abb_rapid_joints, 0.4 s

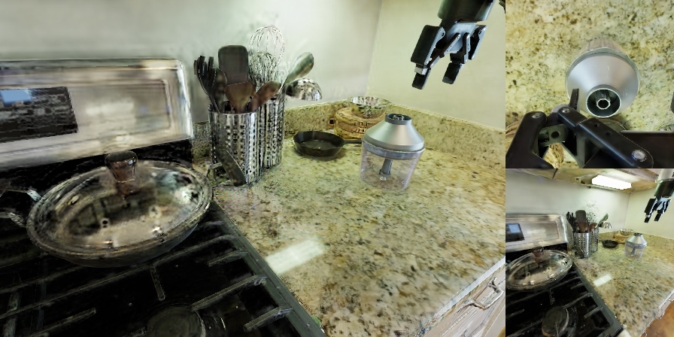R joints -6 -5 1 -128 -1 131 -5, 539 -54 247, 12 -3 -99, 1 100 -3, 88. Camera 215 506 345, 79 -41 -46, -46 -89 1
MoveAbsJ [-6.2,-5.4,0.8,-128.3,-1.0,130.8,-4.6], vmax, fine, tool0;
g_MoveTo 87.6;

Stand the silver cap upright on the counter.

MoveAbsJ [-6.8,-2.1,-0.1,-126.0,1.1,133.7,-7.8], vmax, fine, tool0;
